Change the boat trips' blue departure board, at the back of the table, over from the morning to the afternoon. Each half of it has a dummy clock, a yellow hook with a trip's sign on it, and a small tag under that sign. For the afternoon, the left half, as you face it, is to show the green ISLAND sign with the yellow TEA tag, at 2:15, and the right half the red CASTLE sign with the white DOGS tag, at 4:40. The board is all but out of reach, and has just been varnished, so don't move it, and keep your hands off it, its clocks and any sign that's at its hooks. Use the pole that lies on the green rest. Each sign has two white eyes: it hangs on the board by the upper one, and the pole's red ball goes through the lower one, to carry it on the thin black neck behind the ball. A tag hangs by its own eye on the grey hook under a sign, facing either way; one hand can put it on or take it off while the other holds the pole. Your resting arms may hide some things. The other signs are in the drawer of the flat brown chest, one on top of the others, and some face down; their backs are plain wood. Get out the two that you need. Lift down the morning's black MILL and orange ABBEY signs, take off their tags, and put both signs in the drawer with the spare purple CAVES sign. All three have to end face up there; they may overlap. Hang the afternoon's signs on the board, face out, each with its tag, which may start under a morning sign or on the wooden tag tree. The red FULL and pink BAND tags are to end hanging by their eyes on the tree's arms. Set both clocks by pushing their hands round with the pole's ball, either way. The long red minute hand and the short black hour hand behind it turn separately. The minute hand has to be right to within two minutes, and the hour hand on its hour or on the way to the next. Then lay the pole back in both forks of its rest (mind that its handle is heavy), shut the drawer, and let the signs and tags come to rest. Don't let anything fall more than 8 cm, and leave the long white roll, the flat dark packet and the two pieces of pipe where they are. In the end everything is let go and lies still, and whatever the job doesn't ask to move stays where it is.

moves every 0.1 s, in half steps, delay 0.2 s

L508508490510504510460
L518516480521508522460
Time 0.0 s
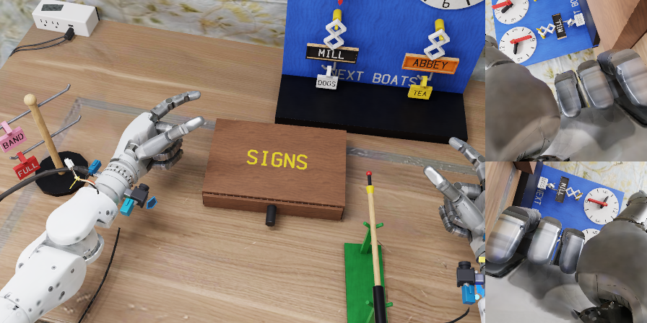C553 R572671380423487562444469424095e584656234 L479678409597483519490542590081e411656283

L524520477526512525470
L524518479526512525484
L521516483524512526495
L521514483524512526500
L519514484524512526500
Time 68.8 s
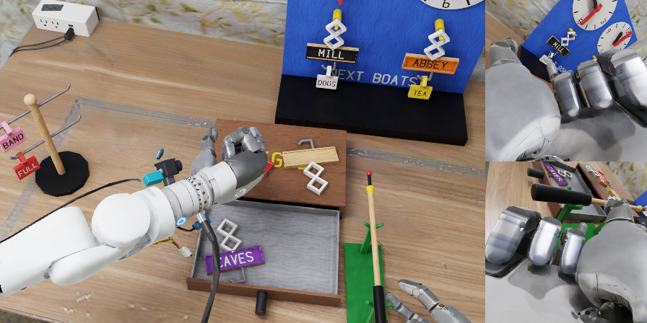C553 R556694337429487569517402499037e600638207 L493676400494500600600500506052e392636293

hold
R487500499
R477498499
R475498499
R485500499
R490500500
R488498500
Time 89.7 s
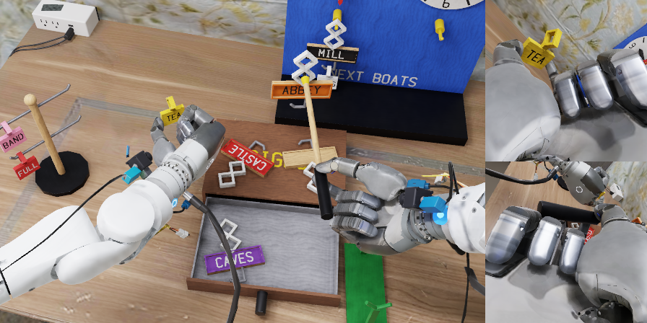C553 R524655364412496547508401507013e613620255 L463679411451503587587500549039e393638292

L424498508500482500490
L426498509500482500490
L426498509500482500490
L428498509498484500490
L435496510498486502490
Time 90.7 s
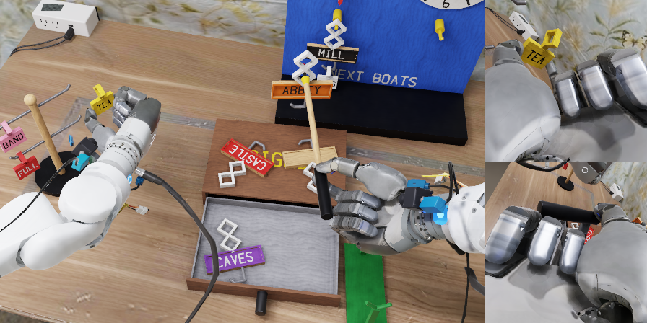C553 R524655364412496547508401507013e613620255 L435677416432503573573500568039e388634290

L480500510
L482500510500496500490
L482500510
L484498510
L486498509
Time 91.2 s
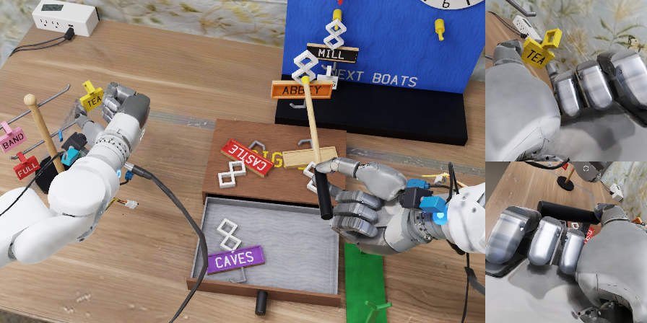C553 R524655364412496547508401507013e613620255 L431677418431503572572501569039e387634290

L489496506
L493496504
L496496503
L498498502
hold
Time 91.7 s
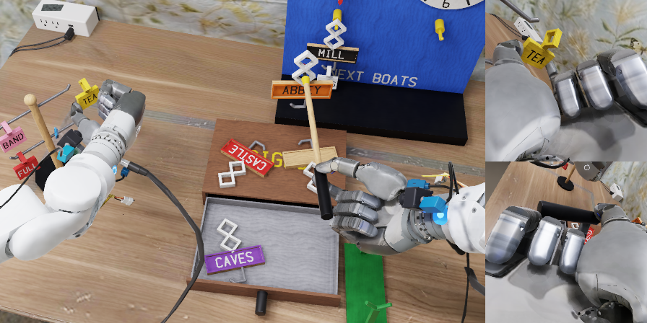C553 R524655364412496547508401507013e613620255 L430677419431503572572501569039e387633290

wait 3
L483500508
L470500514
L466500505
L478502490
L485506485
L487508484
L487508484
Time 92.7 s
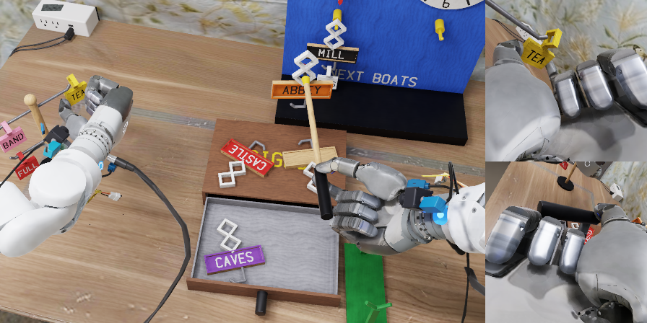C553 R524655364412496547508401507013e613620255 L424676420431503572572500569039e385631289

L488508484
L489506488
L490508490
L492512489
L491514488
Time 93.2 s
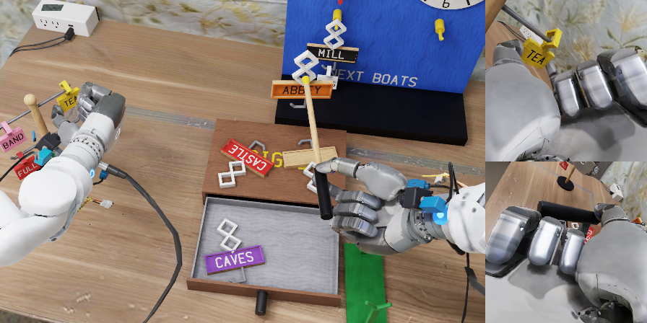C553 R524655364412496547508401507013e613620255 L421677417431503572572500569039e383630287

L494512489
L497508495
L499504496
hold
hold
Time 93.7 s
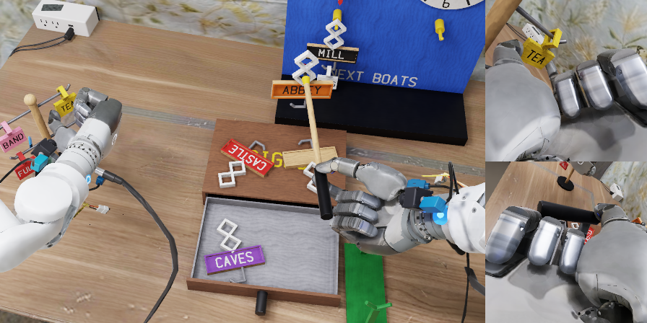C553 R524655364412496547508401507013e613620255 L420679416431503572572500569039e382630286

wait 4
L500500500500500500516
L500500500500500500516
L500500500500500500509
hold
hold
hold
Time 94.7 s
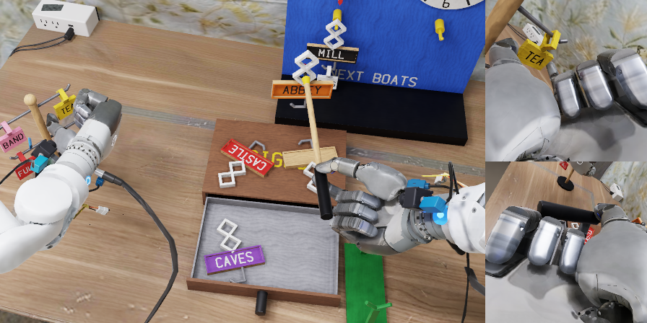C553 R524655364412496547508401507013e613620255 L420679416431503572572500569050e382630286

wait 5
L514500487500500500490
L527500472500500500490
L549500463500504498500
L561496461499506496500
L558494463501506494500
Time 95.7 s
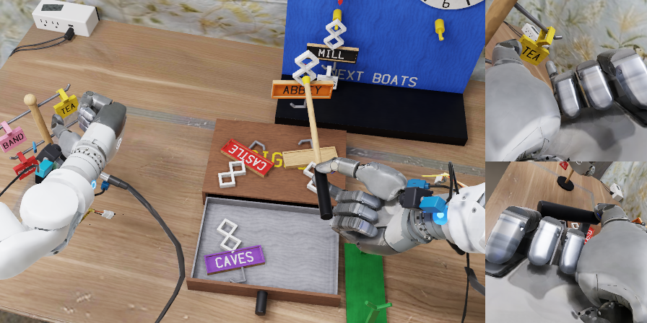C553 R524655364412496547508401507013e613620255 L425678412431503572572500569042e382630285

L563490479502510489500
L570486492501514485500
L573478497500516482500
L547482500501510487500
L546478503504510489500
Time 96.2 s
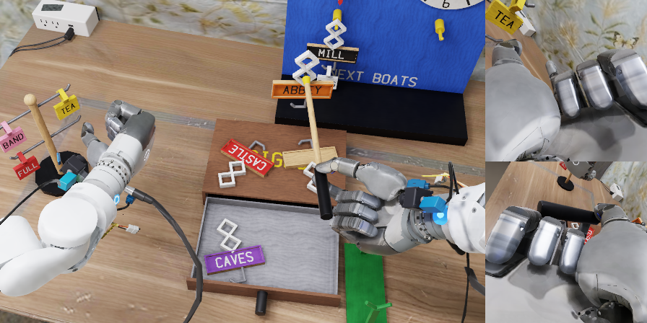C553 R524655364412496547508401507013e613620255 L442675407439509579578491561042e383631284

L560476502503514485500
L572472501502516481500
L547480500501510487500
L546478503502510489500
L560476502503514485500
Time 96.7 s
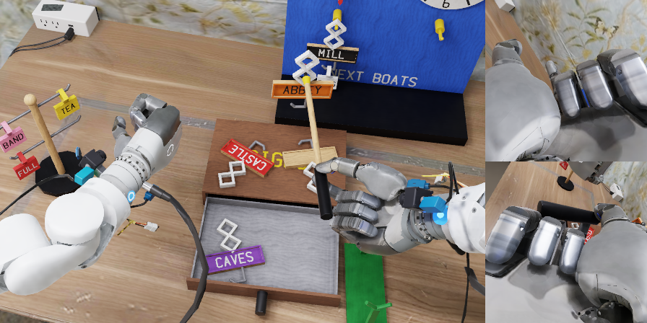C553 R524655364412496547508401507013e613620255 L455670406449514585583481553042e384633285

L572470501504516481500
L547482500501510487500
L545484501500510490500
L559480500501514485500
L572474501502516481500
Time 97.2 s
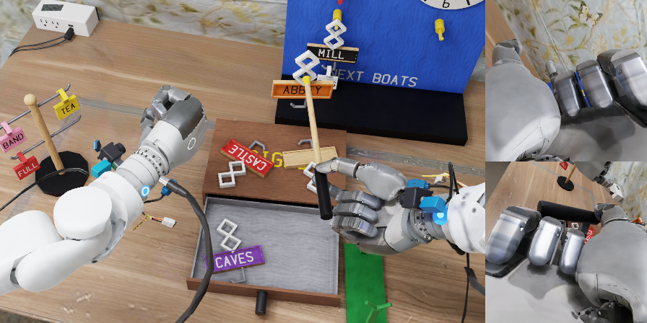C553 R524655364412496547508401507013e613620255 L467665406460517590585472544042e386635286

L546484503501510487500
L546482503502510489500
L559478500503514485500
L571474499502516481500
L545484501500508490500
